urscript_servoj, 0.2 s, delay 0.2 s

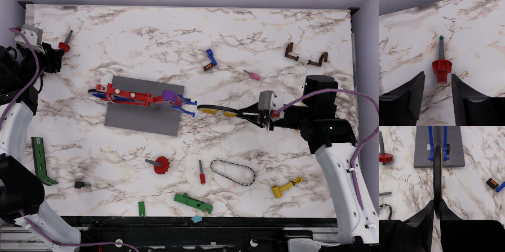R joints 2 103 80 -37 -68 -60, 393 -145 173, 17 93 -32, 98 -17 2, 10. L joints 17 134 98 9 28 15, 613 417 63, 88 -22 -42, -26 -97 -3, 34. Camera 301 0 853, 8 -1 -100, 0 -100 1
servoj([0.0282, 1.8045, 1.3940, -0.6401, -1.1811, -1.0521]) # right
rq_move(226) # right
servoj([0.2949, 2.3397, 1.7048, 0.1487, 0.4909, 0.2690]) # left
rq_move(156) # left

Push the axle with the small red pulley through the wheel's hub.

rq_move(255) # right
servoj([0.2867, 2.3894, 1.7204, 0.1428, 0.4655, 0.2596]) # left
rq_move(157) # left
